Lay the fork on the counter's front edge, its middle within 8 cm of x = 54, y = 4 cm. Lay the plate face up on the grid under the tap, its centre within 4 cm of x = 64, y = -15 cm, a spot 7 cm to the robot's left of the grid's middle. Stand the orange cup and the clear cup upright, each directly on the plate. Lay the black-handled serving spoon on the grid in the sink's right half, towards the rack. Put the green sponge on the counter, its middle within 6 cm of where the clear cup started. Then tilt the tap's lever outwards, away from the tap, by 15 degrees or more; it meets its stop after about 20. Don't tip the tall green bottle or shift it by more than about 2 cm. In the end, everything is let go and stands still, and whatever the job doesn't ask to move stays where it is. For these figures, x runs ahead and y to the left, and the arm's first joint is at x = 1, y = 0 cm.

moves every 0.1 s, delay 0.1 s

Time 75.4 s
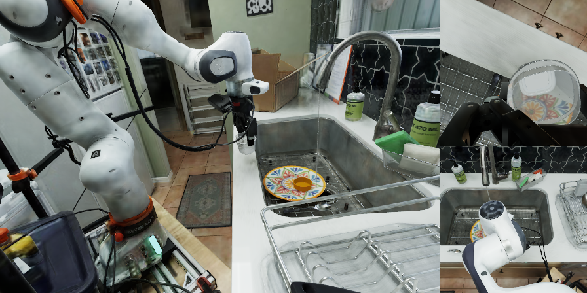C526 R514586426501600500465501594075e412478377

R546508545500484501490
R545509545500484501490
R546513544501484502490
R546516544501484502490
R545519542501484502490
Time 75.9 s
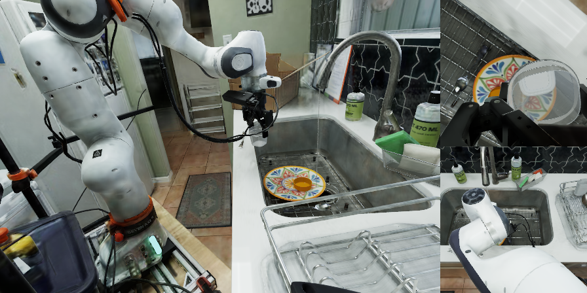C526 R527587439501600499446501584075e429479383

R545524541501484501490
R544527541501484501490
R543529540501485501490
R541535537501486501490
R539540535501487501490
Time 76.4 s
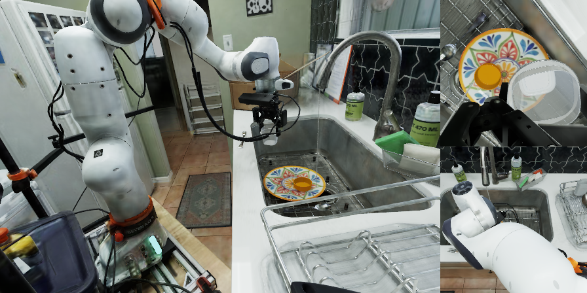C526 R539593450501600499430501572075e445483390

R537542533502488501490
R532547528502491501490
R528550524502493501490
R525551521502495500490
R521553517502497500490
